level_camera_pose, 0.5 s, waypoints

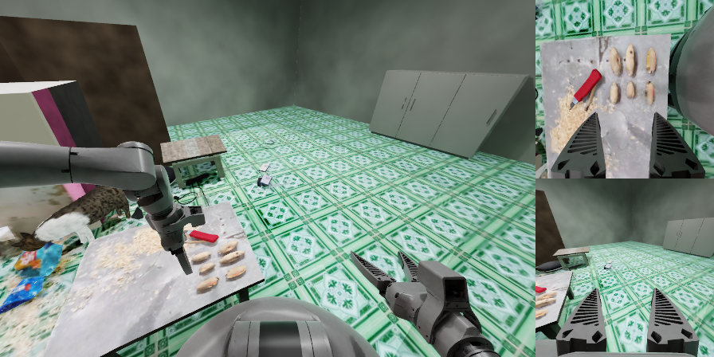R 298 450 306, 0 37 93, 100 0 0, 119. L -283 572 393, -2 99 12, 43 12 -89, 119. Base. Camera 689, 0 55 84, 100 0 0
R574613326500537593600500500119 L429643348498599512543512411119 B500500500

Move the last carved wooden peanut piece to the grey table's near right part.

L430642350498599513543513411120
